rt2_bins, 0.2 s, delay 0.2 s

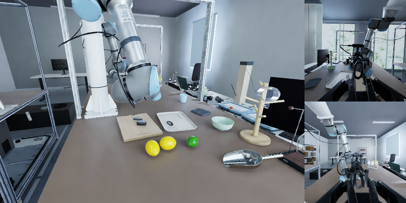R 345 -31 309, 2 100 0, 100 -2 -1, 42. L 344 -11 279, 1 -100 -2, -100 -2 6, 31. Camera 49 -1247 464, 29 91 -31, 95 -31 0

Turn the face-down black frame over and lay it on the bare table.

0 128 122 128 128 128 128 134 128 134 128 128 128 128 254
